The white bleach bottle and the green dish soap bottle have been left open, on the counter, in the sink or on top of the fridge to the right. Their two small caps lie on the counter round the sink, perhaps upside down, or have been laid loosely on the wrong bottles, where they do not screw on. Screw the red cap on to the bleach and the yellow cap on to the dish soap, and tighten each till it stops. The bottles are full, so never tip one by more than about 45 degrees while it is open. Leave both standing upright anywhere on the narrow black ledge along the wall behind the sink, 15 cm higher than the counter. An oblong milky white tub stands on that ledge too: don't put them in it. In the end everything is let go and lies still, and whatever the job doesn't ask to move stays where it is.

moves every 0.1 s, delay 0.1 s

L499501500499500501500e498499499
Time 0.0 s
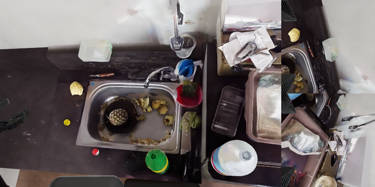C566 R590646274465557574592504540103e565645171 L349680324539557572588498453103e344692224

L496504500498501505500e493494496
L493509501496502510500e485487492
L489514501494503514500e478480489
L488518501492505518500e473472488
L487522501490507521500e469465489
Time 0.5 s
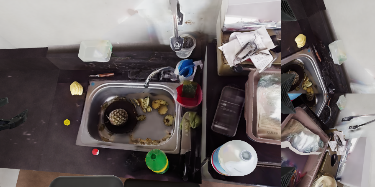C566 R590646274465557574592504540103e565645171 L346683325532567567586509450103e338686222

L489525502489509524500e467457492
L492528504488512525500e467450497
L498533504488515526500e469445504
L504538504488517526500e473441512
L513544501486520524500e478440522
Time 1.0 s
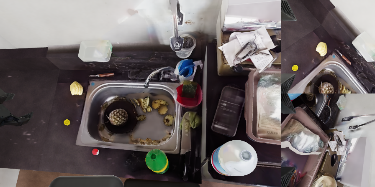C566 R590646274465557574592504540103e565645171 L342696328510585551565533432103e323664222

L519550498486522522500e485442532
L526556494487523519500e492446540
L533563486486525516500e500453548
L538568477485525513500e508462555
L542571468485524510500e515472559
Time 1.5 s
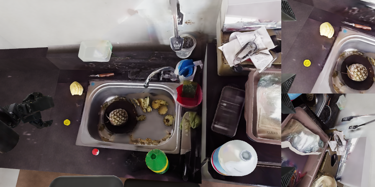C566 R590646274465557574592504540103e565645171 L356722327496594533521533408103e319638239

L542568461486523507500e521481559
L543565454487522504500e526490556
L540561448487519503500e529499553
L537554446487517501500e530506547
L534547446489515500500e530511540
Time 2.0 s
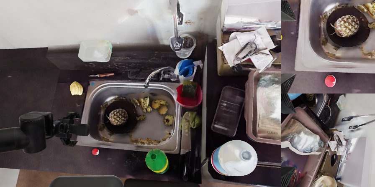C566 R590646274465557574592504540103e565645171 L377753307497599514483513402103e330631266

L528539450491512500500e527513533
L523530456492509499500e523512525
L516521467494507499500e517510517
L508512480496504500500e511506510
L503505492e505503504
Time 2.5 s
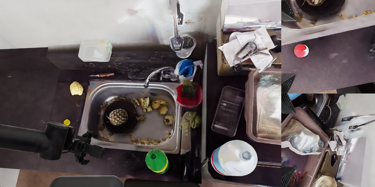C566 R590646274465557574592504540103e565645171 L389768286500600501467501406103e341636279

L501502499
hold
hold
hold
L500503500500500499460
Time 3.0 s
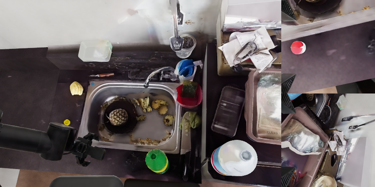C566 R590646274465557574592504540103e565645171 L389769285499600500466500406103e342637280

L500506499500500499460
L498508498500500500460
L499508498500500500462
L500505499500500500478
L500503500500500500460
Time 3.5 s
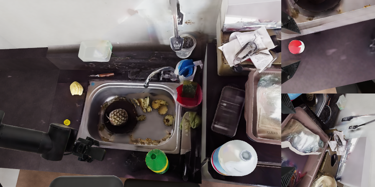C566 R590646274465557574592504540103e565645171 L389772285500600500466500406053e342638280

L501503501500500500461
L501502501500500500471
L501500500500500500481
L500500500500500500481
L500500500500500500481
L500494500
L500488500
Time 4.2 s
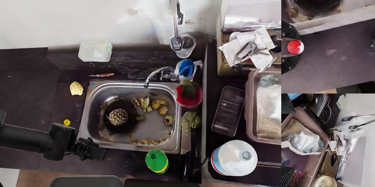C566 R590646274465557574592504540103e565645171 L389773285500600500466500406030e343638280

L500485500
L499488501
L499494501
L498498501
hold
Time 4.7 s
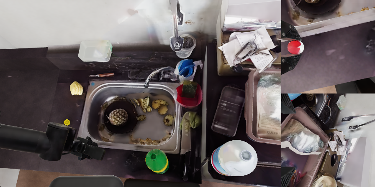C566 R590646274465557574592504540103e565646170 L390768285500600500466500406030e341635280

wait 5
R496503500500498500500e499501499
R487511500500494500500e497503497
R473522498500488501500e494507494
R459531496500482503500e491510491
R449535492502478504500e489511489
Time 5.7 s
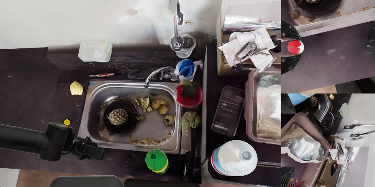C566 R583651274456557570586504552103e563647169 L389768285500600500466500406030e341635279

R442535488503476505500e487513488
R438533483505476507500e485514487
R437527480507477509500e484514488
R443520479508480509500e485513489
R451513480508483508500e487510491
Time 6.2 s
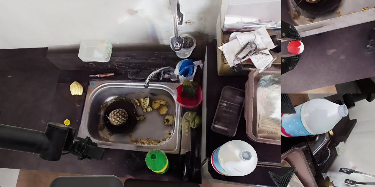C566 R553666267425544550557503582103e557653163 L389768285500600500466500406030e341635279

R462507483506487507500e490508493
R477504490504492505500e494505496
R491501496502497502500e498502499
R497500499
hold
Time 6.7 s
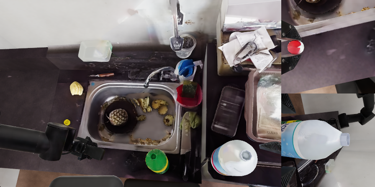C566 R540669261415534540543500590103e553657161 L389768285500600500466500406030e341635279

hold
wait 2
R486507507e499502500
R460517519e498506501
R452519519e498507501
R471509508e499504501
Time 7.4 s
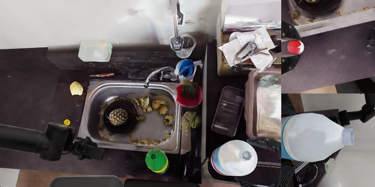C566 R530673267416534541543500590103e552657161 L389768285500600500466500406030e341635279

R493502501
hold
hold
hold
R501501501500500500460
R500501500500500500460
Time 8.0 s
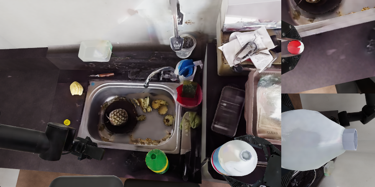C566 R526674268415534540542500591101e552658161 L389768285500600500466500406030e341635279

R500500500500500500464
R500500500500500500472
R500500500500500500472
R500500500500500500472
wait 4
R498498503e504497502
R493493512500498499490e514491510
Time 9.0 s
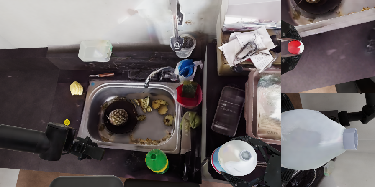C566 R526674268415534540542500591091e554658162 L389768285500600500466500406030e341635279

R485486523501495498490e527483521
R475478530502493499490e535476531
R466477532501491499490e537473538
R460479529500491499490e534473543
R459482525500491500490e528476542
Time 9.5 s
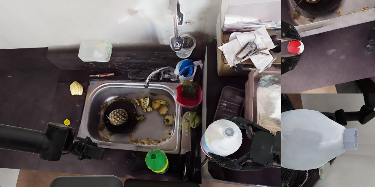C566 R516667282413536533535499594091e566649174 L389768285500600500466500406030e341635279

R464487517500492501490e520481536
R476491510500495501490e511488523
R489494503e504495509
R497495501
R498496500
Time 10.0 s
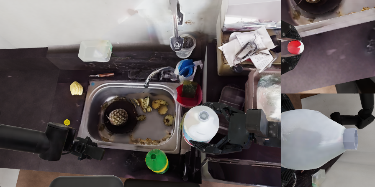C566 R504663288410536525527500596091e574642187 L389768285500600500466500406030e341635279

R499496500
R499496500
R499495500
R499496500
R499498500
hold
R499500501e501499502
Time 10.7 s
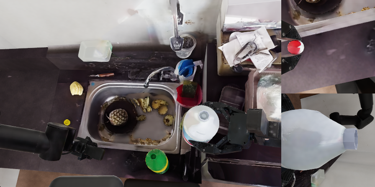C566 R504662289410535526527499596091e575642187 L389768285500600500466500406030e341635279

R498503506500500499490e503497508
R497508512500499497490e506494516
R495513518499498496490e508491525
R492519523499498496490e509489534
R489524527499497495490e509488540
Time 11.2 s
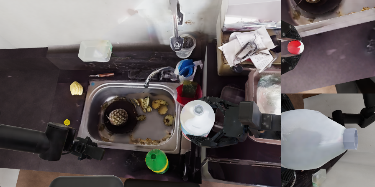C566 R502665294411538524525498597091e577639195 L389768285500600500466500406030e341635279

R485529529498496494490e507488548
R480533531499496494490e504489554
R474537532500495494490e500491558
R469541530499494493490e494493562
R464543528500493493490e488495564
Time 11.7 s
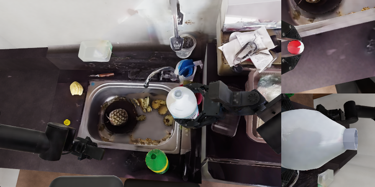C566 R492681310414547518519497598091e579634220 L389768285500600500466500406030e341635279

R459544526502492493490e482497564
R454546522502492493490e476501563
R450549515502492493490e471505560
R447547510503491495490e466508556
R446545505504490496490e462510552
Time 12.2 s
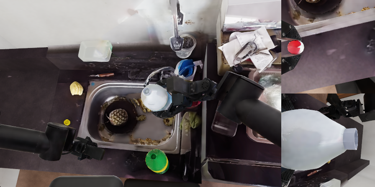C566 R469703323418556509505491599091e569634252 L389768285500600500466500406030e341635279

R445543500504490496490e460511546
R446539495504491497490e459513540
R448533492504491498490e460513533
R453529490504492498490e463512527
R459523490504493499490e467511521
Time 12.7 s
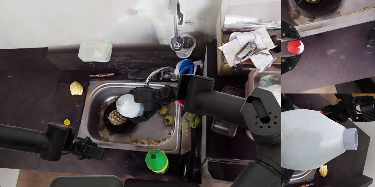C566 R442721322420560501490484598091e550639273 L389768285500600500466500406030e341635279

R467518489503494500490e472509515
R476513492502495500490e479507510
R486509496502497500490e488505506
R495504499e495502502
hold
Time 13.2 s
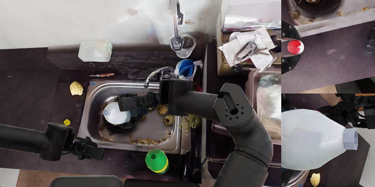C566 R428728319420559497482481596091e539643280 L389768285500600500466500406030e341635279

hold
hold
hold
hold
L502499500e501498501
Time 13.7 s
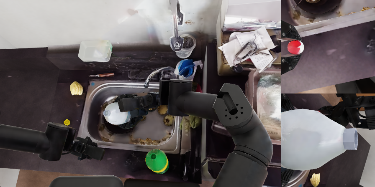C566 R428728318420560497482480596091e539643280 L389768285500600500466500406030e342635280

L507493502500500499490e503493503
L513486506499500497490e507485506
L519478510499500496490e510476508
L521470513499500497490e514468509
L525463515499500496490e518461509
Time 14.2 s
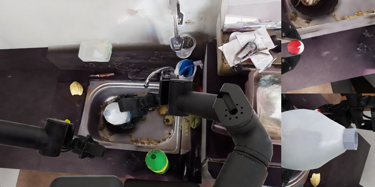C566 R428728319420560497482480596091e539643280 L395762286504600497468498405030e344628281

L525457516500499496490e520453506
L523452517500497497490e522447501
L523447518501496497490e524443495
L521445520503494497490e526440488
L519443520504492498490e527439481
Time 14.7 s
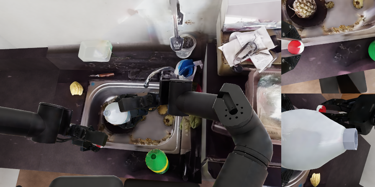C566 R428728319420560497482480596091e539643280 L408739290511599493475496403030e355605282

L518443521505491498490e527441474
L518443522507490497490e527444467
L515445523508488496490e526448461
L514447525509487496490e525454458
L511450526510487496490e523461457
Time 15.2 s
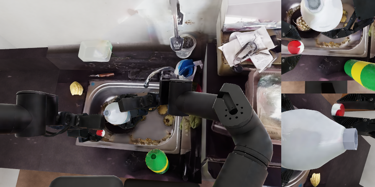C566 R428728319420560497482480596091e539643280 L418712298519598503496504400030e367578268

L511453525511489496490e521468458
L508458523510489496490e518475461
L506465519509491496490e515482467
L505473516507494497490e511488475
L502484510504496499490e507493485
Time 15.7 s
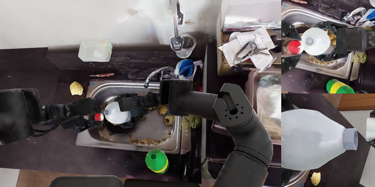C566 R429728319420560498482480596091e539643280 L423692307525594521516517403030e375565250

L501493505e503497494
L500498502
hold
hold
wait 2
L506501503501500500505
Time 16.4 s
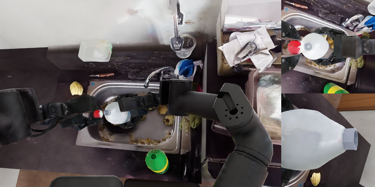C566 R429728319420560497482480596091e539643280 L424689309525594524519519404030e377563247

L511502505
L514504504e491508515
L512504503e485510516
L511506501
L506510502
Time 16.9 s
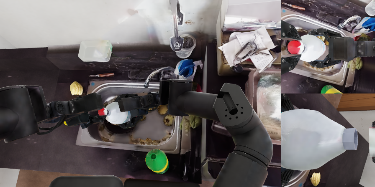C566 R429728319420560497482480596091e539643280 L428690311525594525519521404030e375565252

L504512502
L504512502e490511517
L503508502e486511513
L504505502502508500500
L503505502504515502500
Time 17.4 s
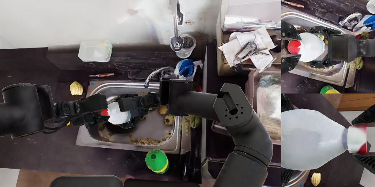C566 R429729319420560497482480596091e539643280 L429695312525594524516521404030e373569258

L503503501508531507500
R498498499 L501502500512545512500
R497497499 L501501500513548512500
R497497499 L501501500513549512500e490505502
R498499499 L500501500513548512500e491505503
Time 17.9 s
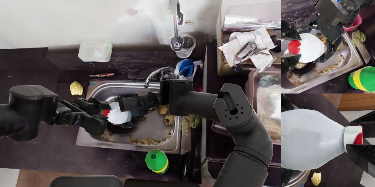C566 R429729319420560497482480596091e539643280 L430696312526593525445535424030e371570259

L501500500513548512500
L501500500513548512500
L501500501513549513500
R502501501 L501500501513549513500
R502501501 L501500501513549513500e503502505
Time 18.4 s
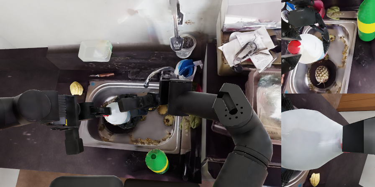C566 R428728319420559497482480596091e539643280 L430696312526593524404525509031e372571261

R502501501 L501501501509535509500e497505506
R501501501 L502502501505521505500
L502502500508531508500
L501501500512545512500
L500501499514549513505e499501502
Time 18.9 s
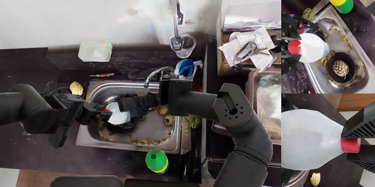C566 R428728319420560497482480596091e539643280 L430696313527593524430502572031e373571262

L499501499514549514500e494502501
L501501498513549513500
L500501499513549513500
L499500500513549513500
L498500501514548513500
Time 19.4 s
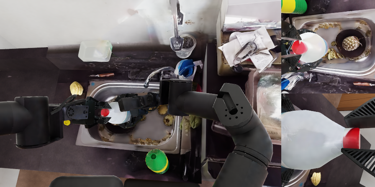C566 R429728319420560498482480596091e539643280 L431697312526594522520472594031e372571262

L497499503512537510500
R499500497 L496499504509527508500
R499500497 L497498506507521506540
R499500496 L497497507507517505540
R499501497 L496492504504509503540
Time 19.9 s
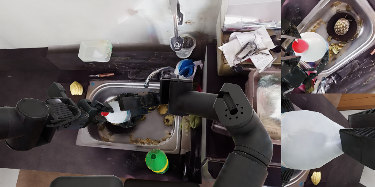C566 R429728319420560498482480596091e539643280 L430697312525594523573466559047e371571260

L496489497500502501540e489498489
L497488498500500500535e488499489
L498487498501500499524
L497486497501500499512
L497488497
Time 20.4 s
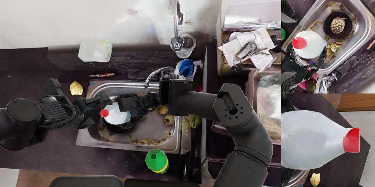C566 R428728319420560497482480596091e539643280 L429691311525594524576466555102e367570256

L499493499
L500498499
hold
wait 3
R497496506500502501490e499500500
R488487525502509505490e498504501
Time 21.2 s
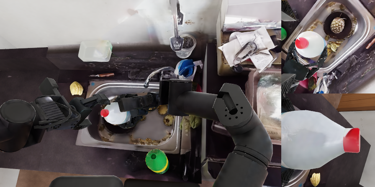C566 R428728319420559497482480596091e538644280 L428689311525594524576465555104e365569253

R478473550504517509490e495509501
R475459571505525513490e493514501
R480449586505531517490e492517500
R494446594503535518490e491519500
R513450596501538518490e490520499
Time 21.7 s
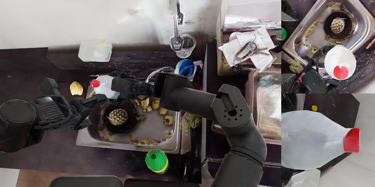C566 R421711352417541537528474592091e536649280 L428689311525594524576465555104e365569253

R531456592499539518490e491521498
R546468581496538516490e492520497
R553480565494534514490e493518496
R552490548493529511490e495515496
R542497532494522508490e496512497
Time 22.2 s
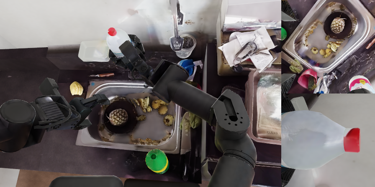C566 R442695394450526583585492553091e532658279 L428689311525594524576465555104e365569253

R524499517497512505490e497507498
R507498506499504502490e498503499
R500497501
R498495501
R498495500
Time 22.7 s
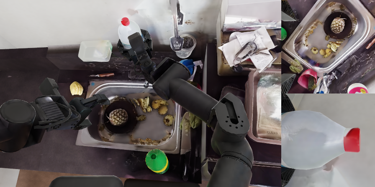C566 R452696400463528589592500538091e531661278 L428689311525594524576465555104e365569253

R498496500
R498496500
R499496500
R499497500
hold
hold
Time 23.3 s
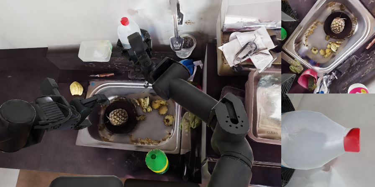C566 R452695400463527589592500539091e530662278 L428689311525594524576465555104e365569253

hold
R500502503e497501501
R500510510e489504502
R501520517e480508503
R502529519e474511503
R503532516e472511502
R503528512e476509501
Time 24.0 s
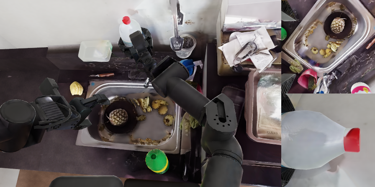C566 R452702407462526589592500539091e523664279 L428689311525594524576465555104e365569253

R502521506e483506500
R501512502e492504500
R500505500
R500502499
R500502499
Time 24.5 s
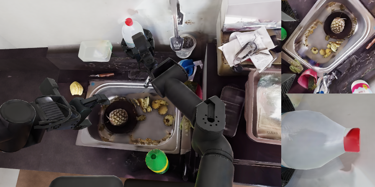C566 R452708409463527589592500539091e517666280 L428689311525594524576465555104e365569253

R500502499
R500503499
R500502500
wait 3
R500501499500500500514
R500501499500500500514
R500501500500500500511
R501505499499500499506
R501504499
